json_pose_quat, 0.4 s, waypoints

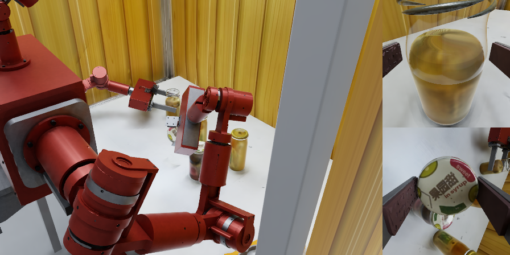R 362 -49 204, 16 65 -74, 58 55 60, 57. L 582 283 70, 71 -66 -25, -68 -73 0, 94. Camera -122 -747 815, 50 65 -57, 79 -61 0
{"right": {"position": [0.362, -0.049, 0.204], "rotation": [0.038, -0.313, -0.880, -0.355], "gripper": 0.057}, "left": {"position": [0.582, 0.283, 0.070], "rotation": [0.225, 0.734, -0.290, 0.572], "gripper": 0.094}}

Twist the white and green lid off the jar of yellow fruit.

{"right": {"position": [0.384, -0.028, 0.223], "rotation": [0.059, -0.211, -0.813, -0.540], "gripper": 0.017}, "left": {"position": [0.584, 0.283, 0.094]}}
